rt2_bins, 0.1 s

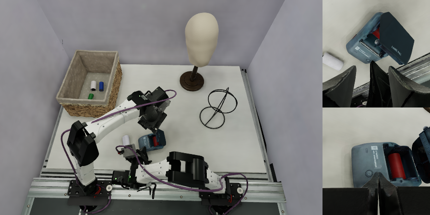R 183 61 57, 98 -3 -20, 6 -90 44, 0. L 250 25 140, 15 -18 -97, -54 -84 7, 48. Camera -134 -28 991, 51 1 -86, 2 -100 0

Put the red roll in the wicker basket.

0 128 128 128 128 128 128 255 128 130 126 129 129 142 148
